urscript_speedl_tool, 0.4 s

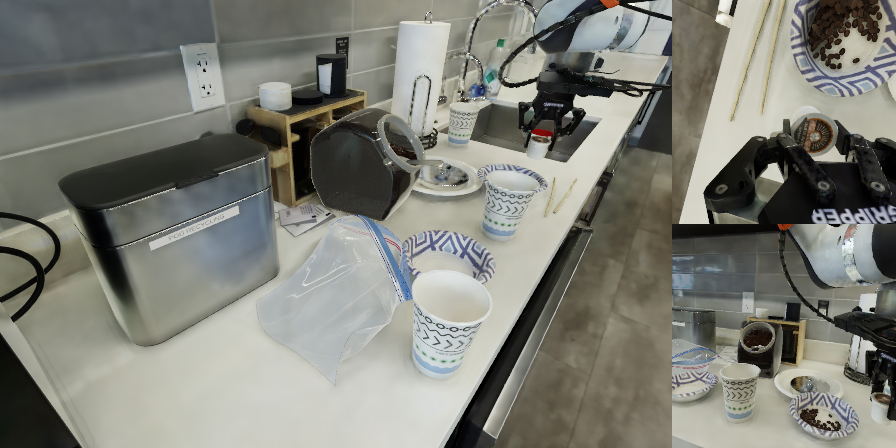R 493 319 859, -1 100 3, -95 -2 31, 50. Camera 408, 0 54 84, 100 -1 0

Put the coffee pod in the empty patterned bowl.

speedl(in_tool([0.001, 0.000, 0.002, 0.01, 0.01, 0.00]), a=5)
rq_move(227)
